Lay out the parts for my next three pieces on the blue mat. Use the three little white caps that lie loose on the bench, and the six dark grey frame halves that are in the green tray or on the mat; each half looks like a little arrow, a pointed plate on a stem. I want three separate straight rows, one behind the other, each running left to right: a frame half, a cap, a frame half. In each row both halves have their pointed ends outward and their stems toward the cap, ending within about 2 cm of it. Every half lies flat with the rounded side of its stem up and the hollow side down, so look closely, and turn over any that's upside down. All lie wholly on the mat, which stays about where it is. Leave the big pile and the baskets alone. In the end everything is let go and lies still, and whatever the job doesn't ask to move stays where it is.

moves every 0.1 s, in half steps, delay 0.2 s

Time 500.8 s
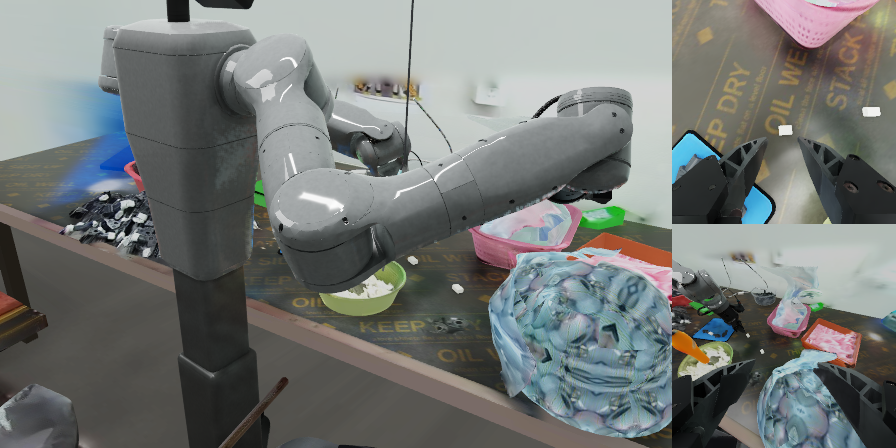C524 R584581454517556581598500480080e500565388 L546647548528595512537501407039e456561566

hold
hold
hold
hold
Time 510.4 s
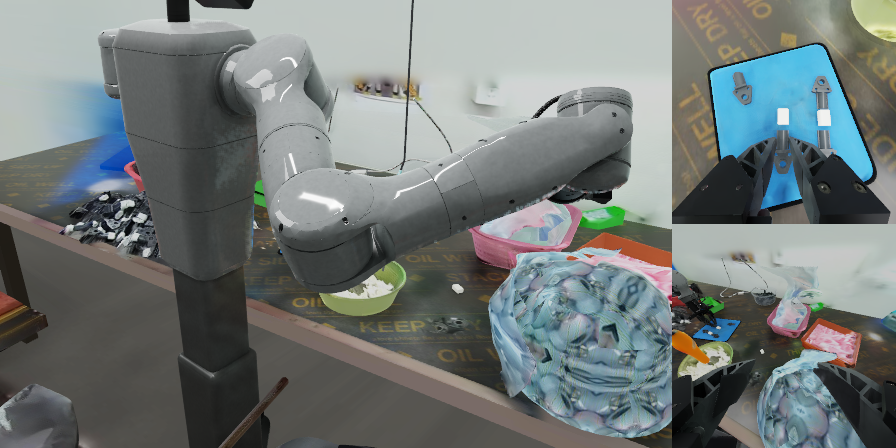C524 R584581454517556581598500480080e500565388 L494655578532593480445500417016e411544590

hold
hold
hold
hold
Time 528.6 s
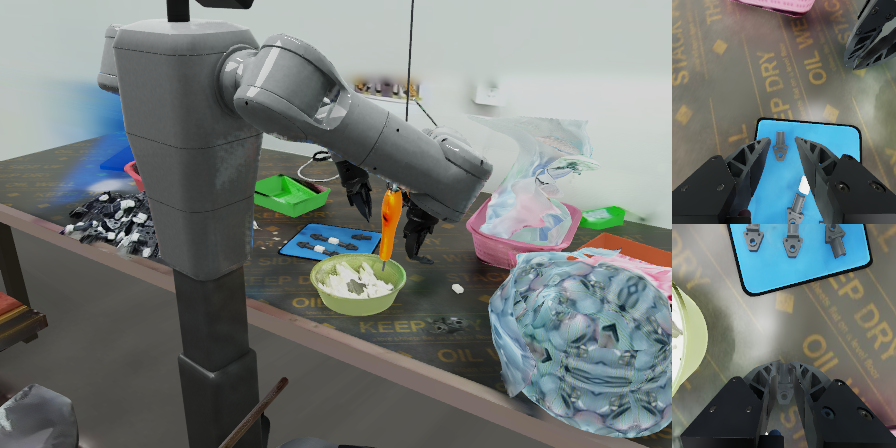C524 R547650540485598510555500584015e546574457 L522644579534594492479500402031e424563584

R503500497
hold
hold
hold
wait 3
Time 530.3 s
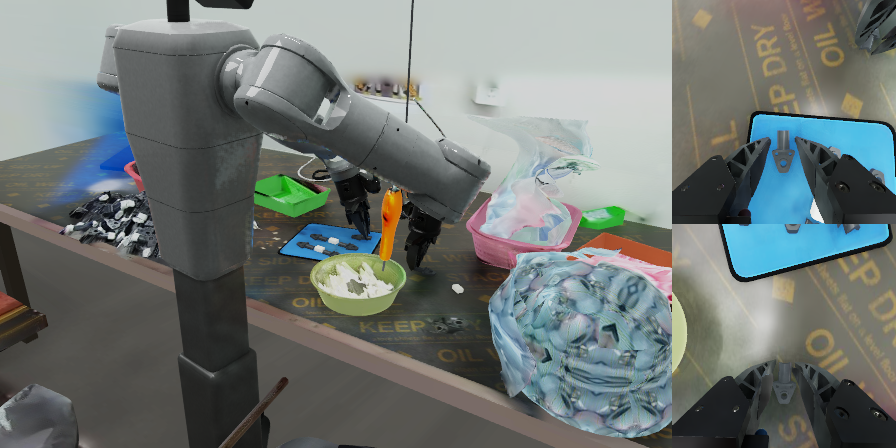C524 R548656539486598510556500583027e546574456 L522656580533594493478500402026e427565582

R563454430512558508500e512470394 L499470497500504500494
R594476394510564508507 L472458514500520500494e482446523
R592494387510562509507 L444456528500536500494e465428531
R570504409506546508506 L415478552504540501490
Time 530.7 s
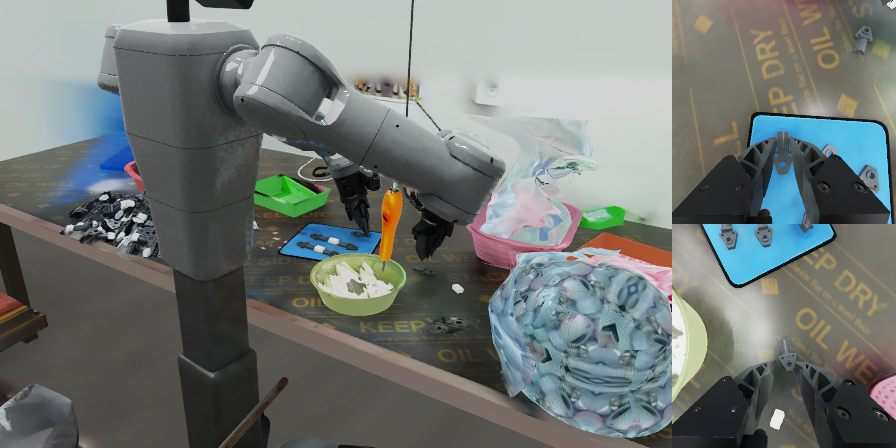C524 R556647531485597520577498564029e548570445 L521653579533594490474499403015e425562583

R547504435503530505500 L406496549502538501490
R518504470501514503500 L422506538501526503490
R509504486 L452504524502516501490
L480500508500508500490
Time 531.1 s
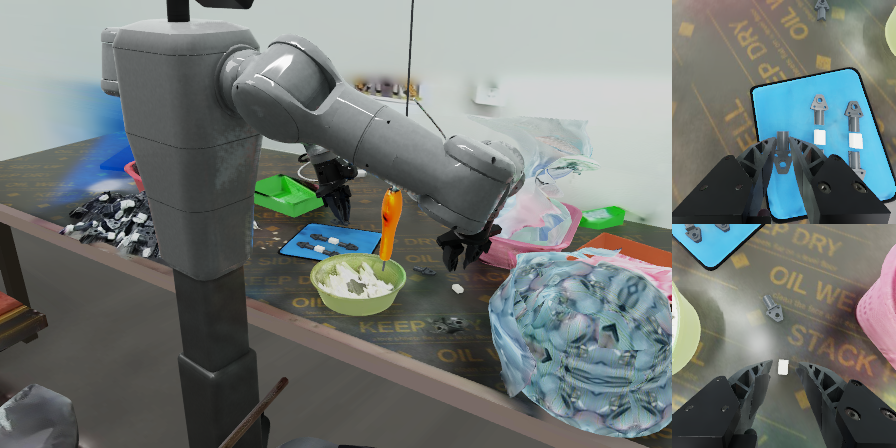C524 R568647516488595529592500539036e546566429 L506649587530594483449500414015e417552588

L491500503
Le496508499
Le496508499
hold
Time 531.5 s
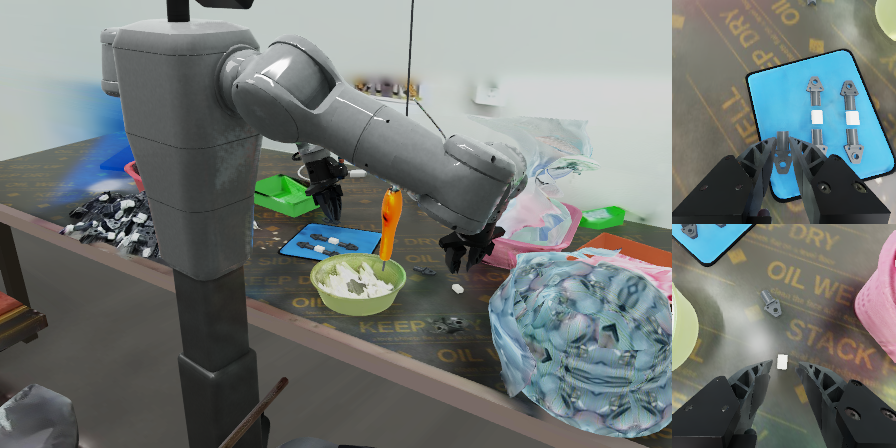C524 R569647515488595529593500538036e546565428 L501649589528594482445500417015e414550589

hold
hold
L501516498
L501530498
L501536498
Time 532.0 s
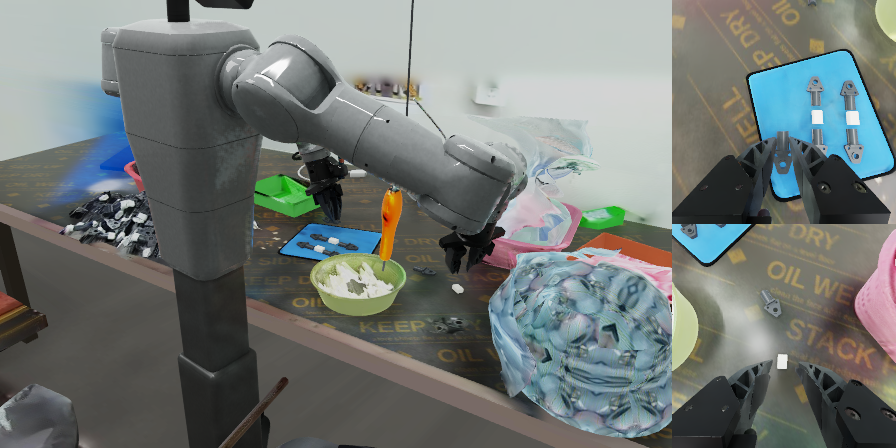C524 R569647515488595529593500538036e546565428 L501650589529594481445500417015e414551588

L500534500
L500520500500500500516
L498508499500500500517
L500502500500500500513
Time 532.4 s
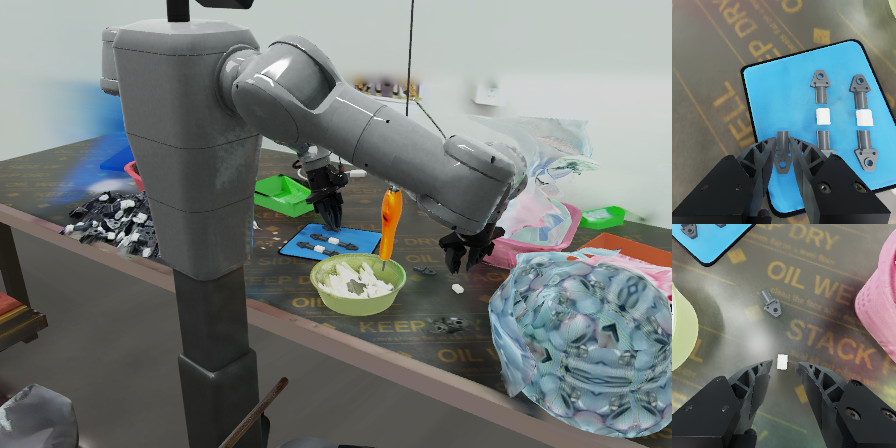C524 R569647515488595529593500538036e546565428 L501655589529594481445500417016e415554588

hold
hold
hold
hold
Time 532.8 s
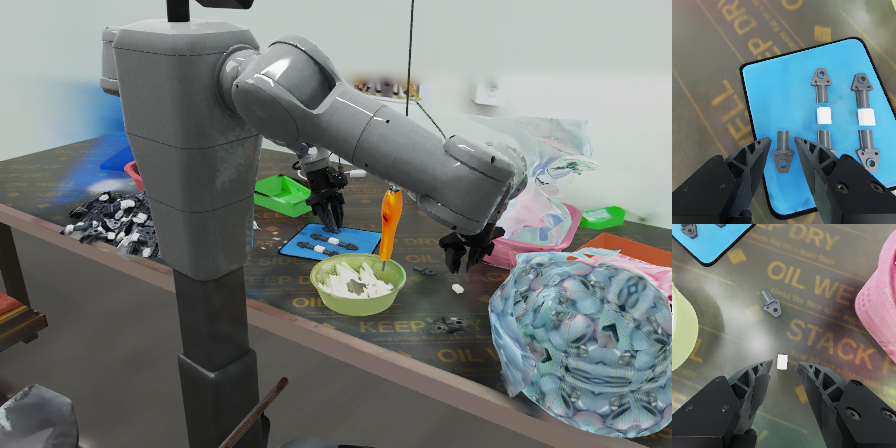C524 R569647515488595529593500538036e546565428 L501656589529594481445500416030e415554588

L500482500
L500464500
L531454470
L562456438499500496500
L589470407498504493500e544528487
L596486401497502495500e557544479
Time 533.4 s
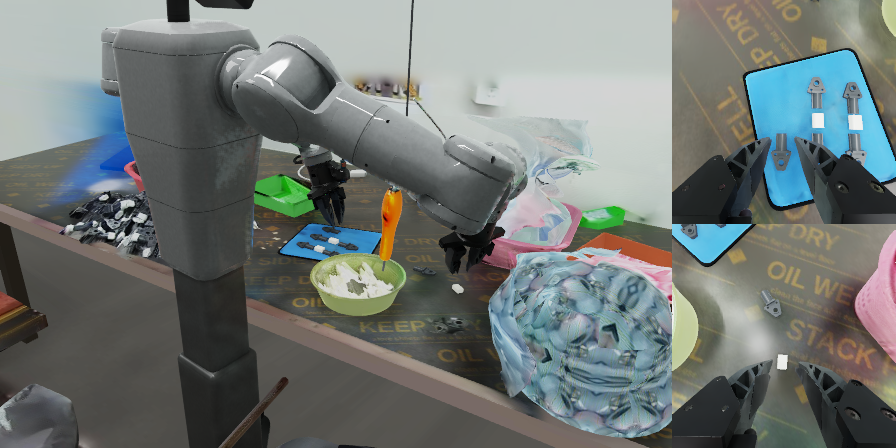C524 R569647515488595529593500538036e546565428 L504650586528594481446500416030e417553588

L599496391496500494500
L598496395496500494500
L594496398
L594496398497500497500
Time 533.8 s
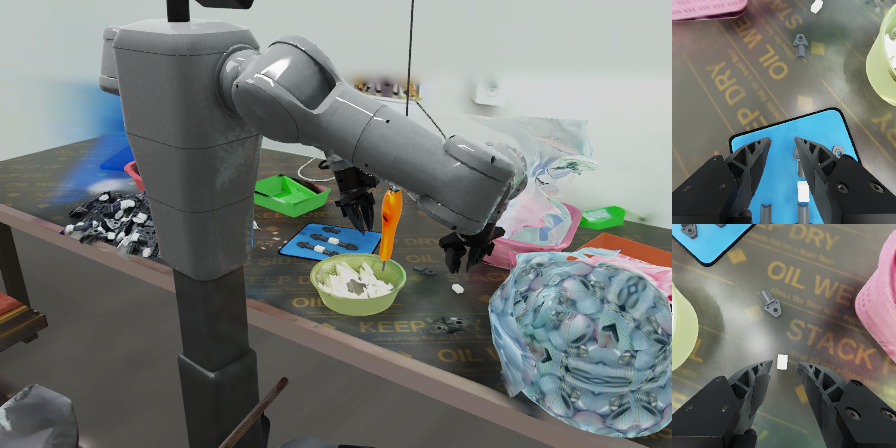C524 R569647515488595529593500538036e546565428 L523648566531593480445501417030e429559583

L593496402
L589498407497500497500
L564498433e555520449
L540500461e533514464
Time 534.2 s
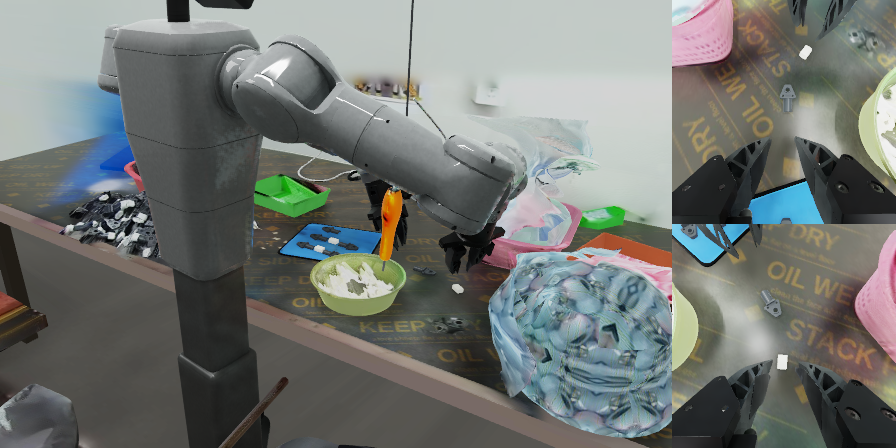C524 R569647515488595529593500538036e546565428 L542647546533592478445500417030e445564574

L518500485
L506498494
hold
hold
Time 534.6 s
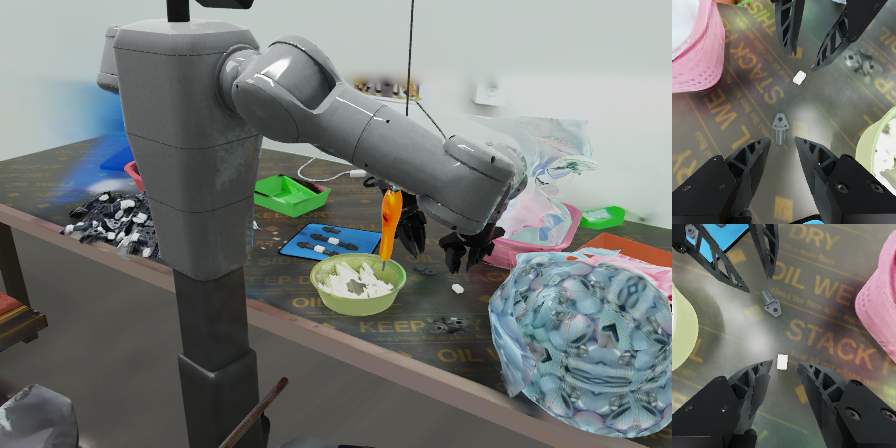C524 R569647515488595529593500538036e546565428 L549647538534591477444500417030e453567567

hold
R498514499 L503512503
R496528499500502500500 L507526504
R493540496 L506538500
R491546495500504500500 L504544499
R495540496 L500538500
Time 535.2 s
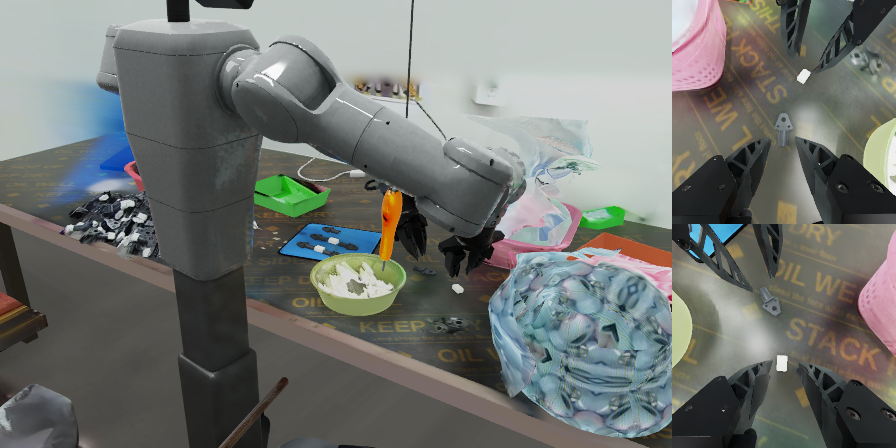C524 R568650515489595529593500537036e545567428 L551650539534591478445500417030e453567565

R494530498 L497530501
R498516499500500500472 L498516499500500500478
R498506499500500500472 L497506497500500500478
R501502498500500500484 L499500497500500500488
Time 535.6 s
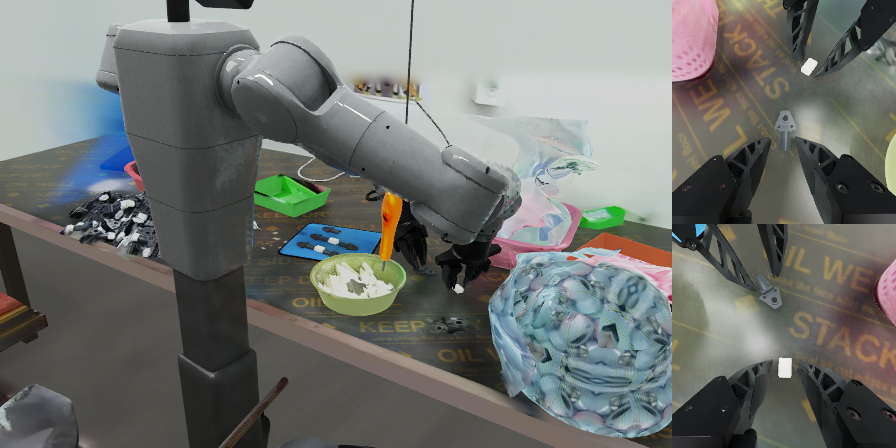C524 R567657515489595529593500536030e544569429 L551657539534591478445500416025e455570563

R503500499498500499494 L499500497500500500494
R503500499498500499494 L500500500500500500494
R500502500500500500495 L500500500500500500494
R500484500 L500482500
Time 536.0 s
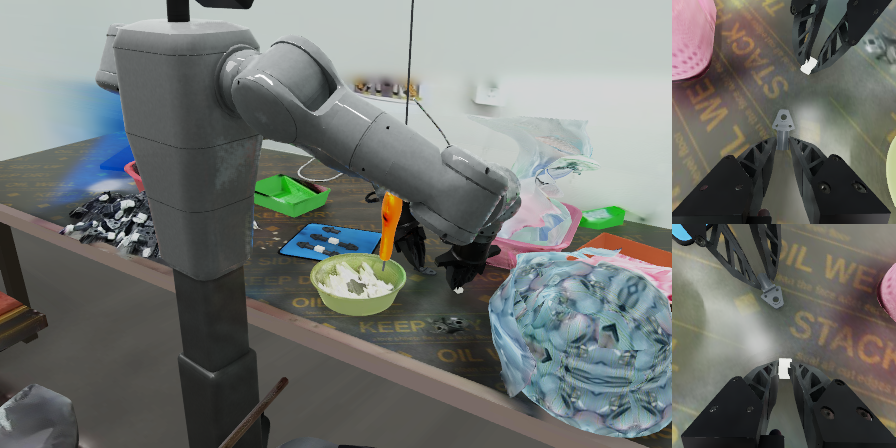C524 R567657515489595529593500536014e544569429 L551657538534591478445500416015e455570562

R500466500500496500490 L500462500
R480452523500476500490 L478450529
R458448550501456498490 L453450558
R428470584503448499490 L428474590
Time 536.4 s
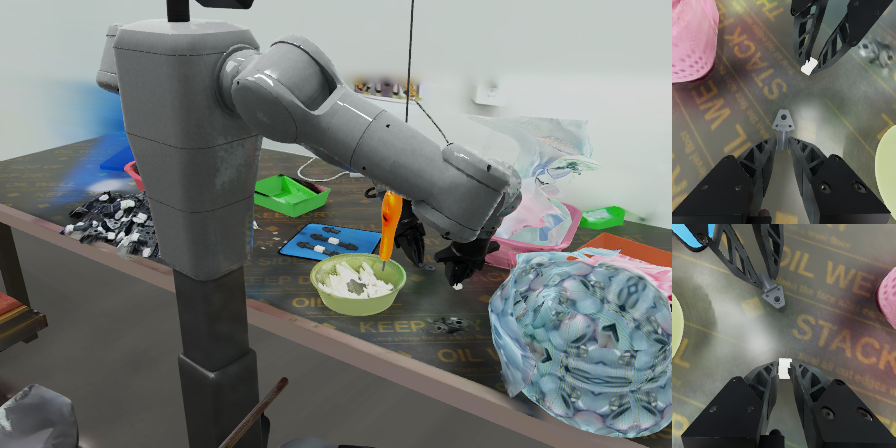C524 R566654515487595528592501540014e545569430 L550653539534592478445500416015e452568565

R414492600503448499490 L418490595
R410502601502450501490e496542596 L409502603
R416502595502454501490e491536598 L409504603
R436502572502468501490 L413502600
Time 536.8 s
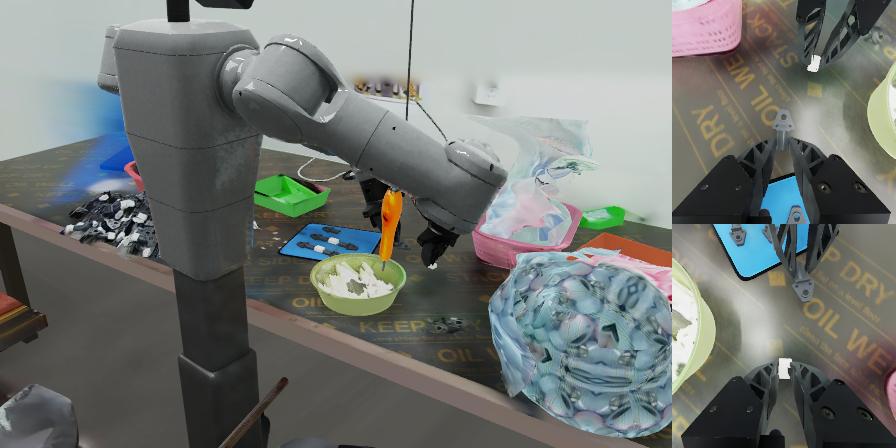C524 R552650530479595522572500570014e547571442 L535649557534591478445500416015e438564578

R459500548500478500490 L416502597
R487500521500490500490 L440502569e445498514
R498498508 L460502546e464504507
L485498514
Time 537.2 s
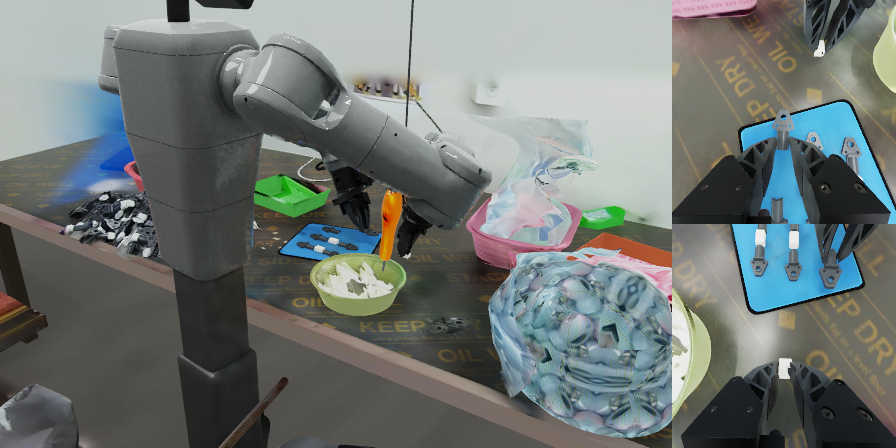C524 R541650542474595517555500583014e545576455 L518649577534591478445500416015e423560585

L496498507
hold
hold
hold
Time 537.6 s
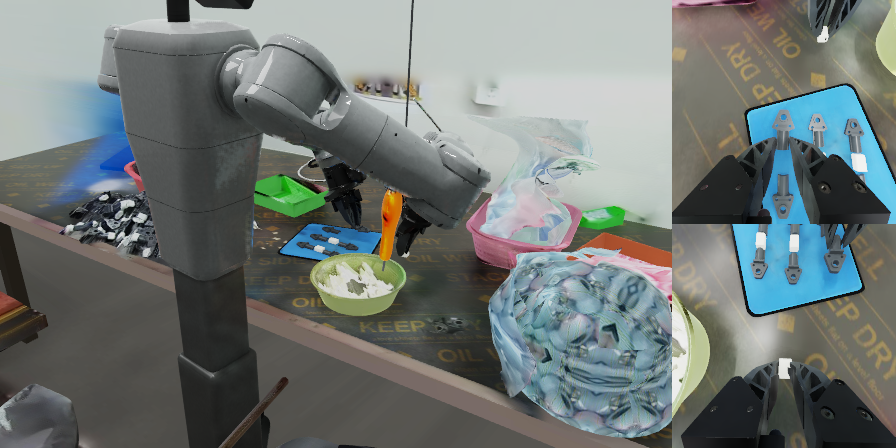C524 R541650542474595517555500584015e545576456 L515650581534591478445500416015e420561585

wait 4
R499516502 L501516498
R499532502 L501530498
R496540499 L497538497
R496536499 L496536499
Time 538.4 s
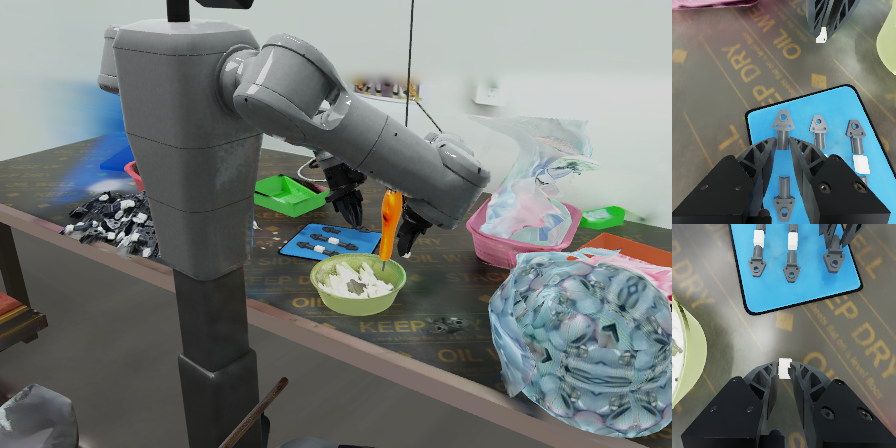C524 R541651543474595518555499584015e545576456 L515651580535591478445501416015e420561585

R496522499498500499517 L496524501499500502516
R498508499498500499517 L496512501499500502516
R498502499500500500513 L496504499500500500511
L497504497
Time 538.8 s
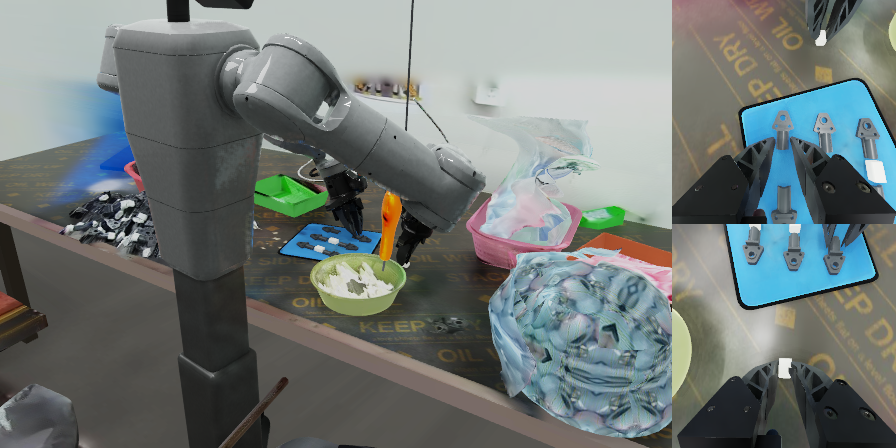C524 R541657543475595517555500584028e544578457 L515656581534591478445500416028e421564584

L497504497
L496504501
L496504501
R500486500 L496482501
